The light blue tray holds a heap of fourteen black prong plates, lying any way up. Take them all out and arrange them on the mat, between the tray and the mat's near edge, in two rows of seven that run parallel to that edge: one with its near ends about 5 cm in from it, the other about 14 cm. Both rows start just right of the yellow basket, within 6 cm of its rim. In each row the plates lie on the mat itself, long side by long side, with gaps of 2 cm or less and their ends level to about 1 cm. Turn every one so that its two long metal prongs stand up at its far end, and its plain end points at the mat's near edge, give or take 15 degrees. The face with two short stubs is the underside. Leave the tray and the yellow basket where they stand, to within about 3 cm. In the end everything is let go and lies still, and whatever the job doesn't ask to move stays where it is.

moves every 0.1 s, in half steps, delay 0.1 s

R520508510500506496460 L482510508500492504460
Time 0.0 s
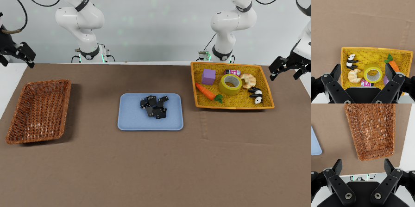C554 R387627377499599513400498507088e401579484 L623640377501600505400501495088e612579493

R538514521500514494460 L464520517498484508460
R561522535500522488460 L439532529498474512460
R579526547500528486472 L423540539498466514474
R575522551498526486487 L427534543496468514489
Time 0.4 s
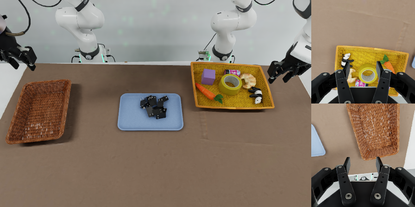C554 R390629378502599514401500512058e401579484 L619642378498600506401499489057e612579493

R579522557498526486500 L427532549496468514500
R583524559498528484500 L425532553496466516500
R579524557498528486500 L429530551496466514500
R581528559498530486500 L427532553496466514500
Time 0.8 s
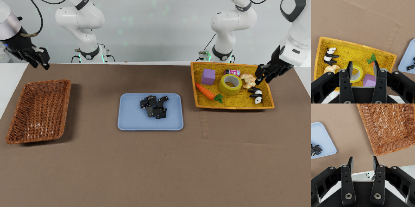C554 R402633384511598516404506527044e402578491 L607649383489599505405491472046e610578499

R585528560500532484500 L423534553498464516500
R579526557500530484500 L427532551498466516500
R581528559500530484500 L427534551500466516500
R583528559500530484500 L425536551500464516500
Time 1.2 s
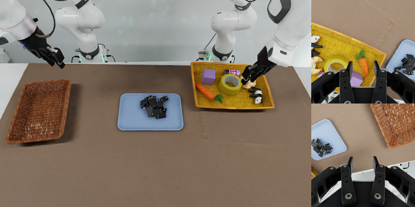C554 R413637391520597516409512540044e403577498 L596654388481598504411485456046e609578505

R579526557500530486500 L429532549500466516500
R581526559502530486500 L427534551500466516500
R583526559502532484500 L425534551502464516500
R577526555502530486500 L431530549502466514500
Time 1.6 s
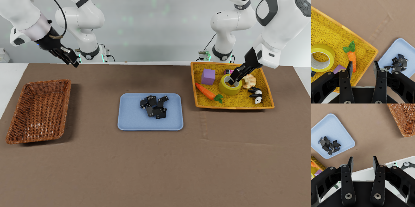C554 R425641397528595516417516553044e403577505 L585660393473596503421479442046e607578510

R577526557502530486500 L429530549502466516500
R581528557504530484500 L427532549504464516500
R577524555504530486500 L433530547504466516500
R577526557504530486500 L431532549504466516500
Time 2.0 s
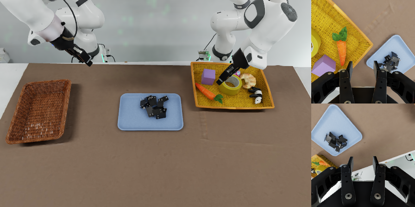C554 R436646404537592516426519564044e404577512 L574666398465594501433476430046e606578515

R579526557506530484500 L429532549506464516500
R573524555506530486500 L433528547506466516500
R575524555506530486500 L433528549506466516500
R577524555506530484500 L431530549508466516500
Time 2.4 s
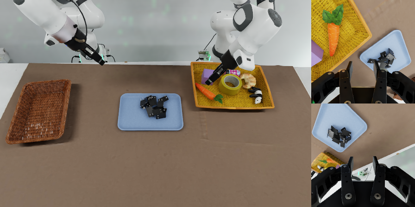C554 R448650410545588516436519574044e404578517 L563672404457590500447475419046e605579518

R573522553506528486500 L435528545506468516500
R573524555508530486500 L435528547508468516500
R575524555510530486500 L433530547510466516500
R571522553508530486500 L437526545510468516500
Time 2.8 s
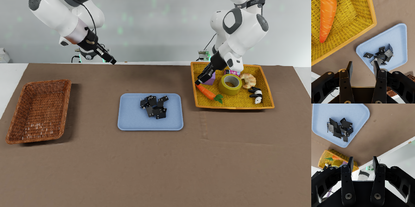C554 R459654417553583516447518583044e405579523 L552678409450587498462476411046e605579521

R571524553508528486500 L437528545510468516500
R573524553510530486500 L435528545512468516500
R567522551510528486500 L439526541512470516500
R569522553512528486500 L437528541512470516500
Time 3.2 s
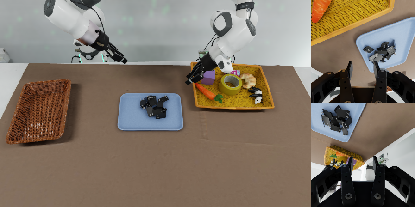C554 R470658423559579515457515589044e405580527 L543683414444583497476480405046e605579521

R569524553512528486500 L433532541514468518500
R565522549510528486500 L437532539514470516500
R561522547510526488500 L437536537516472516500
R555518545510524488500 L441534531518474514500
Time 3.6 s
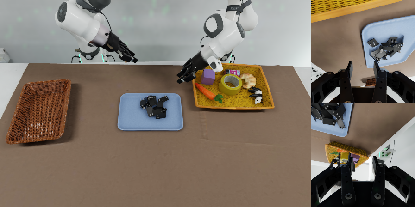C554 R483662430567573514470509595044e404582530 L531687421436577493493485401046e605579522

R547514541510522490500 L446534525516478512500
R539510535508520492500 L452530519514480512500
R524504522504516494500 L466522511510486508500
R520500520502514494500 L472518510508488506500
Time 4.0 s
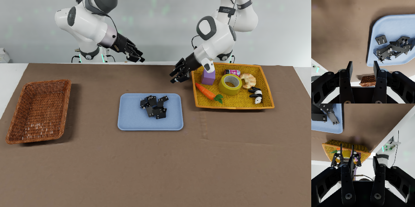C554 R490665435571569514477504597044e404582532 L524691424433573492503492400046e604579520

R518498518502514494500 L476512508508490506500
R518498518502512494500 L474510508506490506500
R516500518500512496500 L474510506506492506500
R516500518500512496500 L476510506506492506500
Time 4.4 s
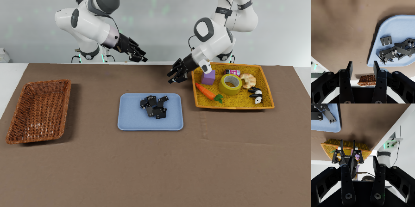C554 R494667437574566513481501598044e403582532 L521694427431572492508496400046e604579517

R514500516500512496500 L476508504504492506500
R514498516500510496500 L476508504504492506500
R510496514500510498500 L476506502502494504500
R506494512500508498500 L482504500
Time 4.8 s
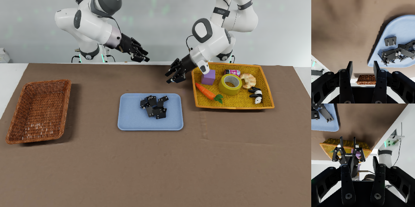C554 R496668438575565513484499599044e403582532 L519695428429570492511500401046e603579516

R502494510498508498500 L484502496
R500494508498508498500 L486500494
R500494508496506498500 L488498494
R500494508496506498500 L488498494
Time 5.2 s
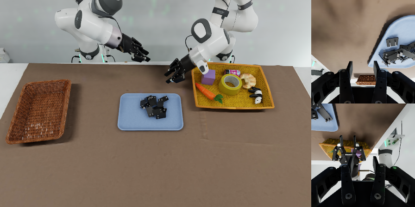C554 R497668439575565513485498599044e403582533 L518696428429570492512500401046e603579516

R500492506496506498500 L488498494
R498494508496506500500 L488500496
R496494506 L492502498
R496496504 L496502498
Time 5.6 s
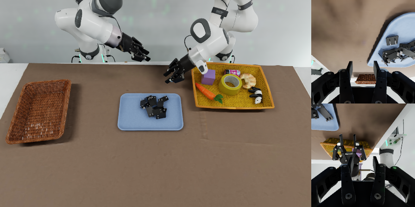C554 R497667439576564511487500599044e403583534 L517696428429570491513500401046e603578515

hold
hold
hold
R504502498
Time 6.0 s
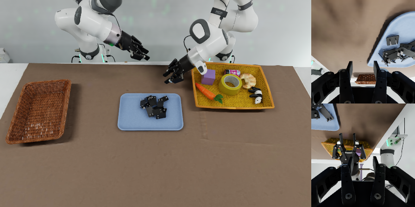C554 R496667440576565509488501599044e402584537 L517696428429570491513500401046e603578514

R504502498
R504502498
R504502498
R504502498
R504502498
R504502496
R502502496
R502502496
R502500496
R502498496
R502498496
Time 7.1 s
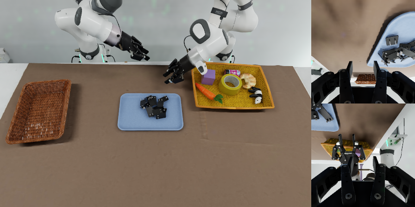C554 R496667440576565509488500599044e402584537 L517696427429570491513500401046e603578514

R502496496
R502496498
hold
hold
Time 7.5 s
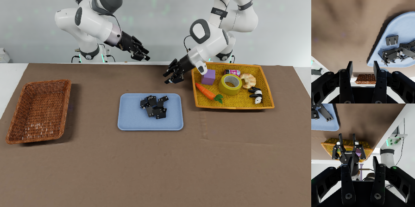C554 R497667440576564509488500599044e402584536 L517696427429570491513500401046e603578514

hold
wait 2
L500498498496506494479
L500498494492510488479
L500498486484520478480
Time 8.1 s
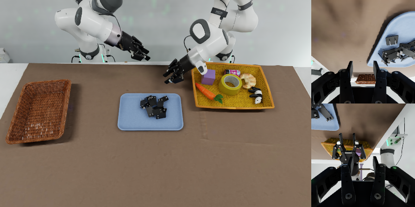C554 R497667440576564509488500599044e402584536 L517696427429570491513499401045e603578514

L500498480480526472495
L496498476479528466500
L494498474479530464500
L494500472481530464500
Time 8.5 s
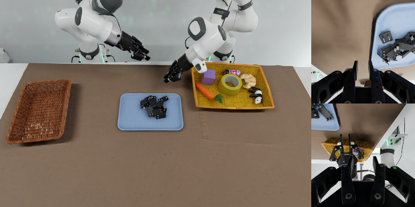C554 R497667440576564509488500599044e402584536 L517695426438578492496487401025e603578514

L497502468483532464500
L497506466485532466500
L495508466487534466500
L491510468491536466500
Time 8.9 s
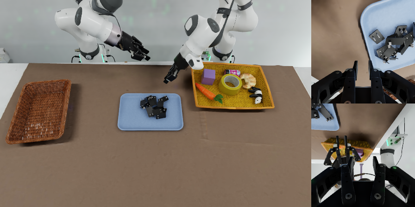C554 R497667440576564509488500599044e402584536 L518693423450586492478478405025e601579514

L491510468493536466500
L489508468495536466500
L489508468497538466500
L489508468497538468500
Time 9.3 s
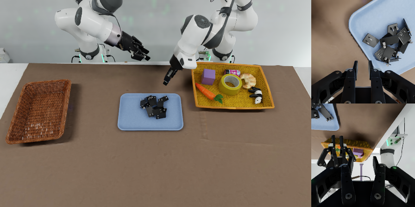C554 R497667440576564509488500599044e402584536 L518693419468594493453478415025e599579509

L489508466499538468500
L489510466501538468500
L489512466503538468500
L489514464505538468500
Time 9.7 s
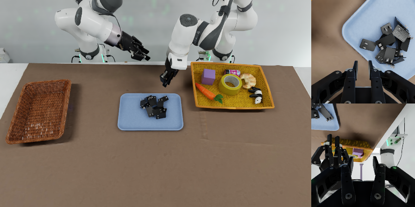C554 R497667440576564509488500599044e402584536 L518693416482598495435484426025e598579503

L489516464505538468500
L489522468507538470500
L489524470509538470500
L488532476508530476500
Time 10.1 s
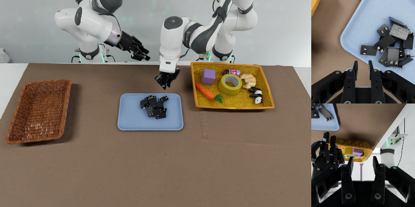C554 R497667440576564509488500599044e402584536 L519695413501600497417499445025e597581490

L488538482508524482500
L488530486506514490500
L490520488504508494500
L494510486
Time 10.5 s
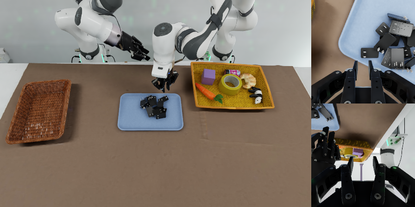C554 R497667440576564509488500599044e402584536 L518699412509600500411508454025e597583481

L496502486
L498500486
L498502486
L498518488
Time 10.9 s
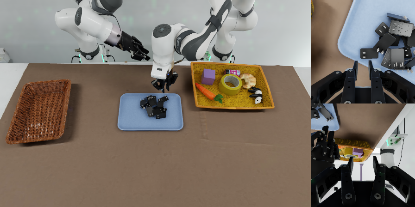C554 R497667440576564509488500599044e402584536 L518699411510600500411509455025e597584479

L498536492
L498546498
L496546498
L496540498
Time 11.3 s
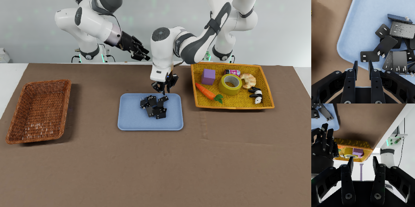C554 R497667440576564509488500599044e402584536 L519702410511599501410511457025e597585476

L496528498
L498522498496496502500
L500520496496496502500
L500522498494496502500
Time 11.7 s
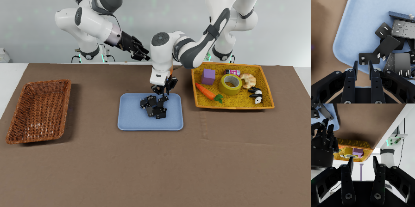C554 R497667440576564509488500599044e402584536 L518707410511599502410511458025e597587473

L502526498496496502500
L502528500496496502500
L502524500496496502500
L502518500496496502500
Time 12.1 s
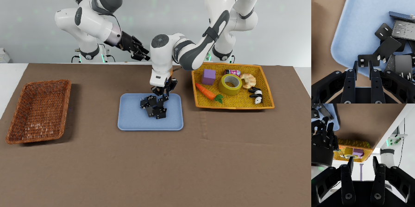C554 R497667440576564509488500599044e402584536 L518709410511599502410511458025e596587471

L502512502496496502500
L502508500496496502500
L502506500496496502500
L502506500496496502500
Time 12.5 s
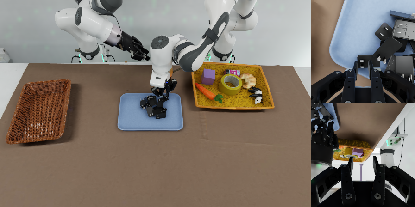C554 R497667440576564509488500599044e402584536 L518710410511599502410511458025e596588471

L504506502
L504504502
L504500502
L504496500
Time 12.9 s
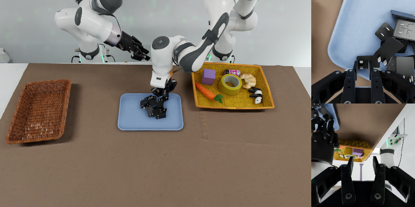C554 R497667440576564509488500599044e402584536 L518712410510599501411510456025e596588470

L504494498
L504494498
L504494498
R488504492494494504500 L504494500498500500476
R474506482488488508500 L504494500498500500476
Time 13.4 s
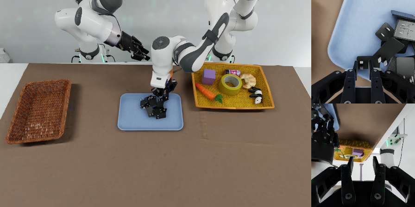C554 R496667440576565509487501599044e402584536 L518712410510599501411510456024e596588471

R457510469478480514500 L504496500498500500477
R447510455472476518500 L502498502500500500493
R439510445468470519500 L500480502500500500495
R439508441468468521500 L498462502500500500495
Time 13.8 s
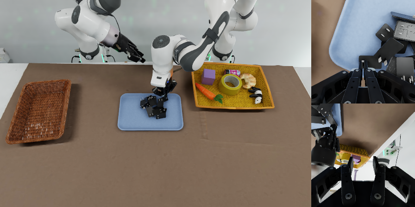C554 R489670437569572509476511597044e402584536 L518711410510599500411509456006e596587472

R439508437470466521500 L496446504502500502495
R439510435472464522500 L496434506504500504495
R441512435474462522500 L502432514510498514495
R441514433476462522500 L508434518514498522495
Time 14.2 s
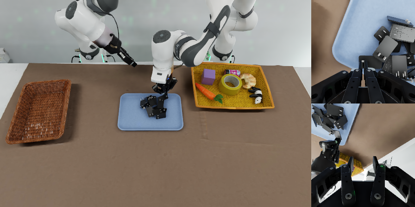C554 R478672430558581507457523587044e404583534 L518704409509600498411507455006e597585477

R441516433476460524500 L522446526517496530495
R441514433478460524500 L533460533517496534495
R441514433480458524500 L541474539515494538495
R441512431480458524500 L545482541513494540495
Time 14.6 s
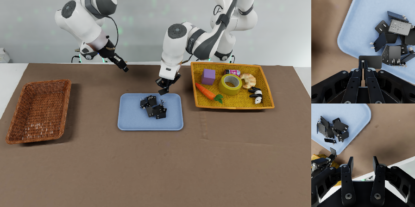C554 R467675423545589505437527573044e406581530 L519696413493599507412497452006e598581488

R441514431482458524500 L549488543511494540495
R443514431484460522500 L547490541511494538495
R463510443488470516500 L533492531508496528495
R469508445490474512500 L523494530508498524495
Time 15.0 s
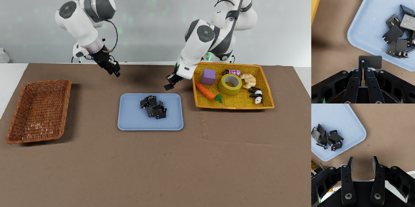C554 R456677417532595505420524554044e407580525 L527694418473595513417483447006e599579501

R473508450490476512500 L509494532510500524495
R473506450492478512500 L505494534512502524495
R477506452492480510500 L503494532512502522495
R487504456494486506500 L498492526510502516495
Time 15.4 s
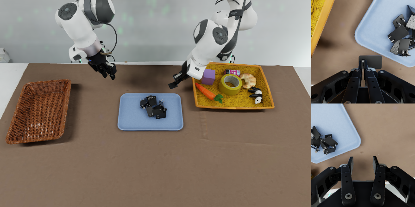C554 R451678413524597505412520543044e408579522 L531694420463592515421477444006e600579507

R491504460494488506500 L494490524508502516495
R493504460494490506500 L490490524508504516495
R491504460494490506500 L492490526508504516495
R491504460494490504500 L494490526508504516495
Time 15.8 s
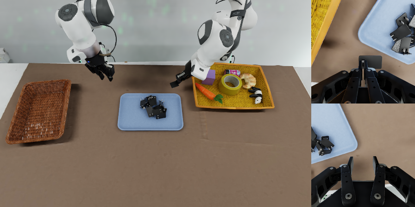C554 R448679411520598504408517536044e408579520 L533694422458589517423474442006e600578508

R491506460494490504500 L494490524508504516495
R493506460496490504500 L492490524506504516495
R497504464496494502500 L490490520506504512495
R503502466 L486490518504504510495
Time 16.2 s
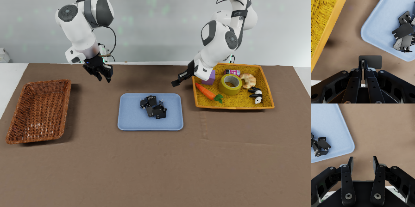C554 R446679410517598504406515531044e408579519 L535694423454587518424472441006e601578509

R505500468 L484490516504504508495
R505500470 L482490516504504508495
R505500470 L482490516504504508495
R504502476 L486492512502504506495
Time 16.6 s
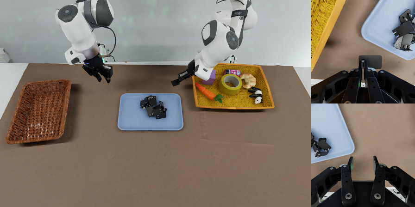C554 R446679408517598503406516531044e408578518 L534694424453586519424471441006e601578509

R504504482 L492494506
R504504492 L496498502
R504502498
hold
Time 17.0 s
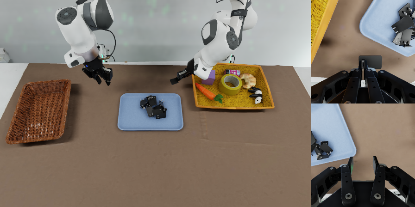C554 R446680406518598503406516530044e409578515 L533693425451585520424470442006e601578510

R500496504
R498496504
R498496504
R498498504
R498498504
R498498504
R498498504
R498498504
R508500500500496500469 L502500504494508500495
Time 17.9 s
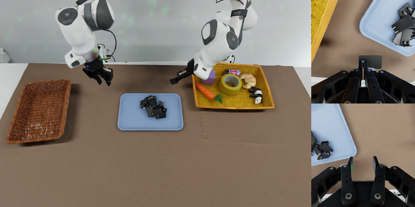C554 R446680405518598503406516530044e409578514 L533693425451585520424470442006e601578510

R518502498502492498469 L504500510490514500495
R530506495504486496470 L508496520482526500495
R538508489506482494485 L512492528474532500495
R552512483508478490500 L515486534470538497495
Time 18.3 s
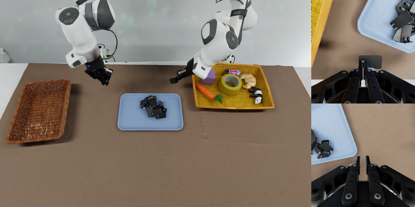C554 R447680405517598503405516527014e409578514 L533693426452585520420466451006e601579511

R566516477512474488500 L519482536466540497495
R576520475516472486500 L521478536466542495495
R582522475518472484500 L525478536466542495495
R584522475518472482500 L525478534466544493495
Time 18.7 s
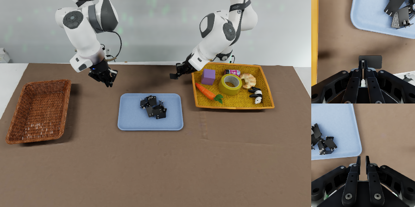C554 R453680403519598506403518516014e409578508 L533690431455588517412460474006e601579520

R584520475518472482500 L529480535468544491495
R584518475518470482500 L529480535468546489495
R586518478516470480500 L529482535470546489495
R586518478516472480500 L529482535470546489495
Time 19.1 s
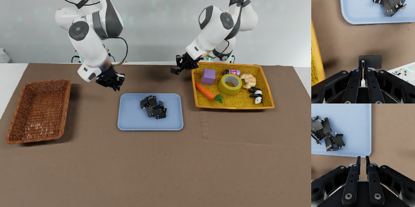C554 R462682399522597513403522503014e410578497 L534687436459590513409459502006e603581530

R586520478516472480500 L531482535470548489495
R584520479516472480500 L531484535470548489495
R584520479516472480500 L531486535472548490495
R584520479516472478500 L531490535472548488495
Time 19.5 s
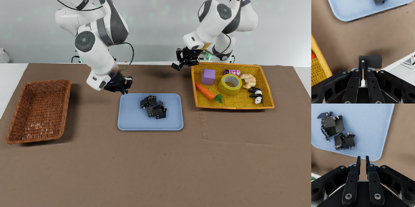C554 R471684396526594520405529490014e411579487 L536685441464593509412463529006e606584538

R584522479516472478500 L531492535472548488495
R584524481516472478500 L531498535472548488495
R584526481516474478500 L531502535472548488495
R584526483516474478500 L531510533472548488495
